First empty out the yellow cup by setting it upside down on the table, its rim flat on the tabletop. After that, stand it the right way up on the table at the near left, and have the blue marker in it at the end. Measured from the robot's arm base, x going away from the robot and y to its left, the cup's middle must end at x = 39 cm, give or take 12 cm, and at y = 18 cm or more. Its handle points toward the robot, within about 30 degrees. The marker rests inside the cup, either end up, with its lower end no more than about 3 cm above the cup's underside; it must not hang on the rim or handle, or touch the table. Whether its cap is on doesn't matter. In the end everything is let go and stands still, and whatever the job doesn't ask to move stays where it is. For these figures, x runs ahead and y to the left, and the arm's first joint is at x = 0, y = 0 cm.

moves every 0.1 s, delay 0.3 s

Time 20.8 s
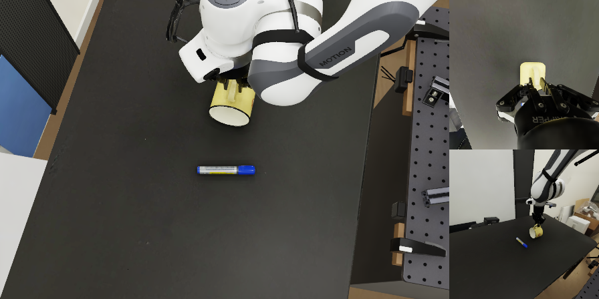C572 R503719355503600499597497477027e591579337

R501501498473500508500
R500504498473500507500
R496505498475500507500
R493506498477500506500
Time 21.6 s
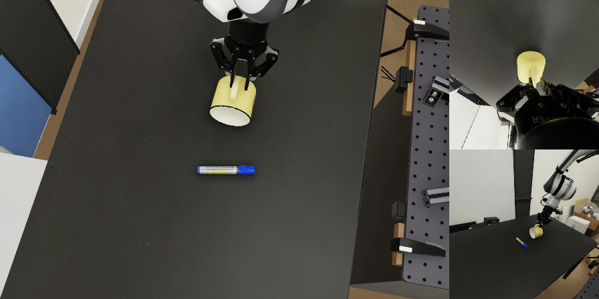C572 R505721355490586451597499477027e594583355

R493498497495500502500
R494497497496500502500
R495497499497501502500
R496497499497501501500
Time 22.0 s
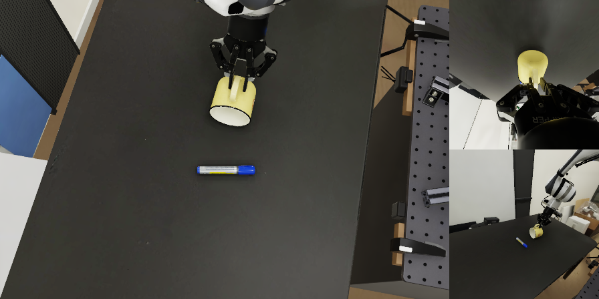C572 R504722355488584447597499477027e593586358

R497498500
R498499500
hold
hold
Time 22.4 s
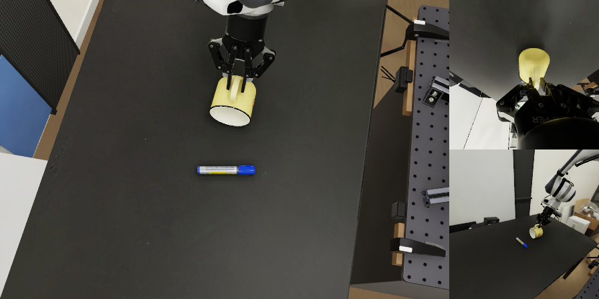C572 R503721354487582445597499477027e593586359

hold
hold
hold
hold
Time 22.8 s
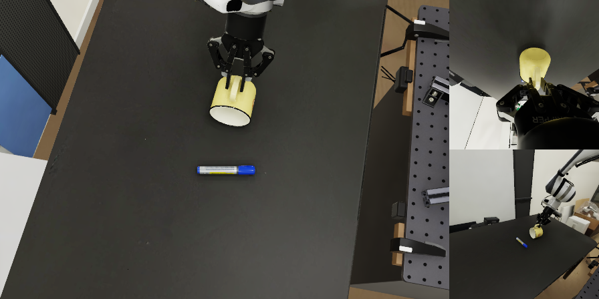C572 R503721354487582444597499477027e593586360

hold
R501500501500500500473
R501500501500500500473
R501500501500500500476
R501500501500500500486
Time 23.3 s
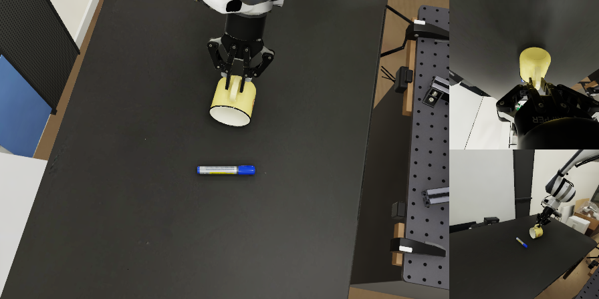C572 R503721354487582444597499477024e593586360

R501500501500500500487
R501500501500500500487
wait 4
R500496499503500499490
R500491497505500499490
R499486495510500498490
R499481492515500496490
R500479490521501494490
R502480489526501493490
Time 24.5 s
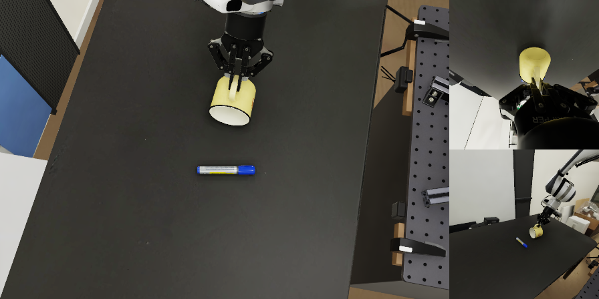C572 R502720354487582444597500477014e594585358

R503483488529502493490
R503486489530502494490
R503490490531502495490
R502493491530502495490
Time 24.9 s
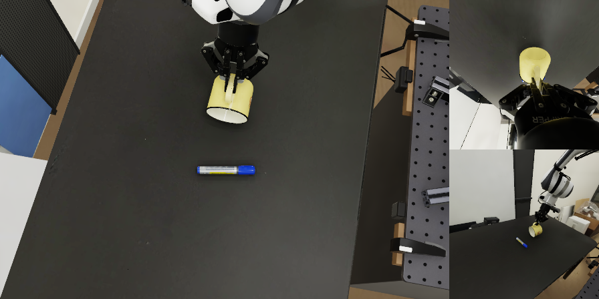C572 R501715350494593463598498478014e594581349

R500496491530503496490
R498498491529503497490
R496500491529503497490
R495501491529502498490
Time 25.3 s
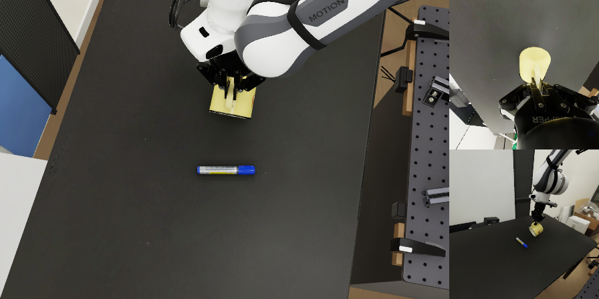C572 R501714346501599488598496478014e594578339

R494503491528502497490
R493505491528502497490
R489509493528501497490
R487512493528501497490
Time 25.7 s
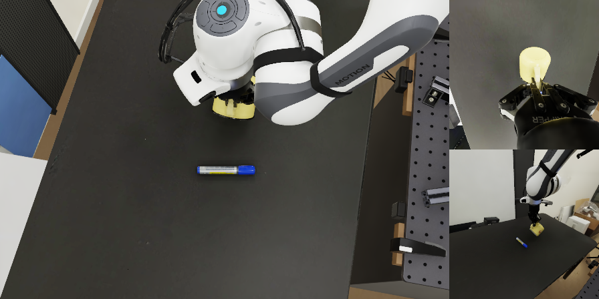C572 R502715343507599516597497477014e591578330

R485516494528501497490
R484518494528501497490
R483520495528500497490
R482522496529500498490
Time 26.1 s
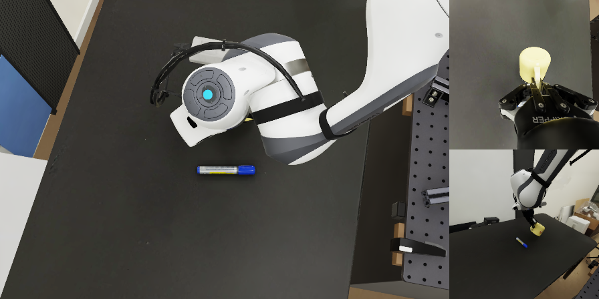C572 R504718341515589543597496476014e585583321

R482525497528500498490
R481526497527499499490
R481520498521499501490
R481518498518498502490
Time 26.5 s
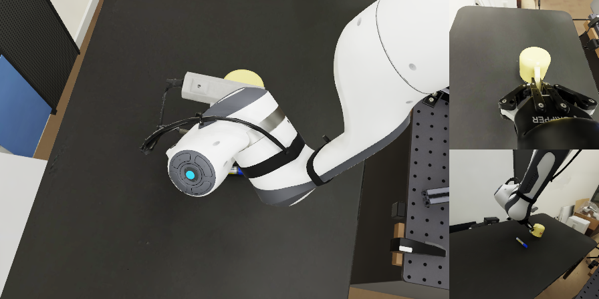C572 R504723340521576562596494474014e578592313

R482514499515498502490
R483511500514498503490
R484507499511498504490
R485506498510498504490
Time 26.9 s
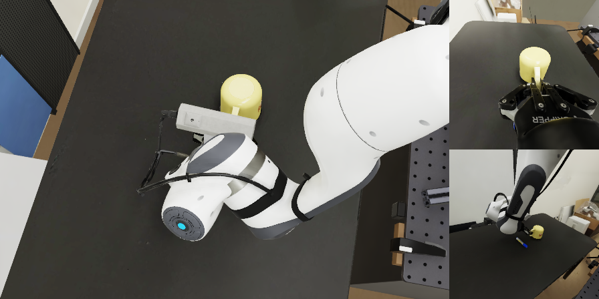C572 R503730339524563574596494474014e571603306

R486506498509498504490
R487506497509498504490
R487506497508498504490
R488505497507498504490
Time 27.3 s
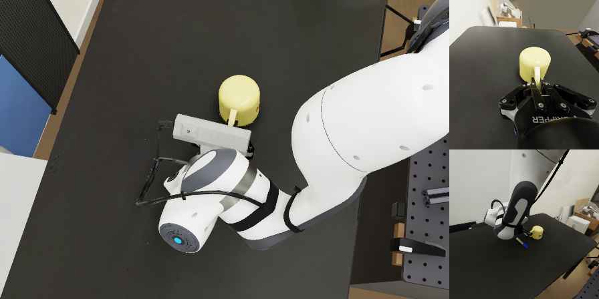C572 R502733340525557578596494473014e569609303

R488504497505497505490
R488503497505497505490
R488502497504497505490
R489502497504497505490
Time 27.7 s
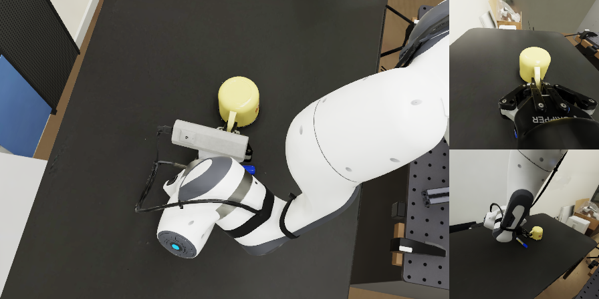C572 R502735340526555579596494472014e568612302

R489502497504497505490
R489502497504497505490
R489502497504497505490
R490502497504497505490
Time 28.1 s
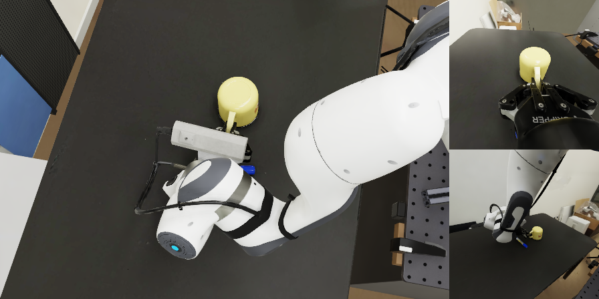C572 R502735340526554580596494472013e567613302

R491502496503498505490
R494501497502499503490
R495500499
R497499501
R499499502
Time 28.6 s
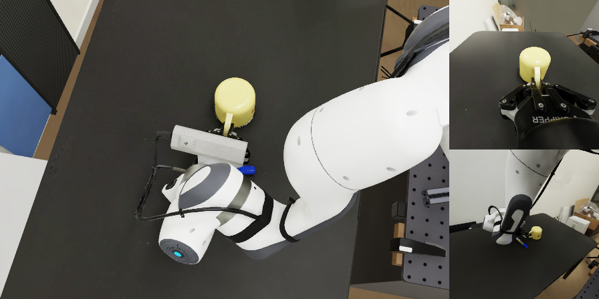C572 R499736339522552582597499474013e567614301

hold
hold
hold
hold
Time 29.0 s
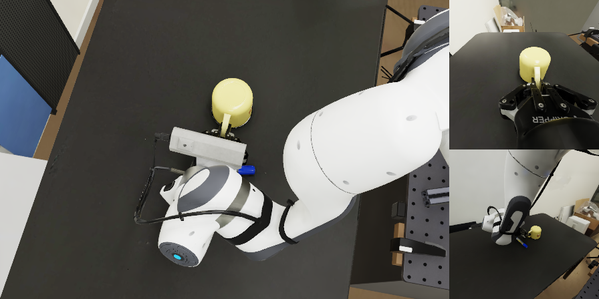C572 R499735339522552583597500474013e567615300

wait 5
R501501499499500500525
R501501499499500500525
R501501499499500500524
R501501499499500500515
R501501499499500500505
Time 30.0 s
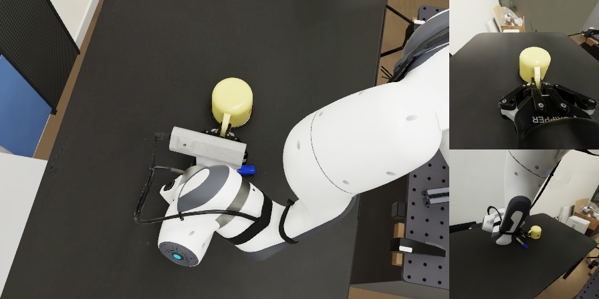C572 R499735339522552583597500474024e567615300

hold
hold
hold
hold
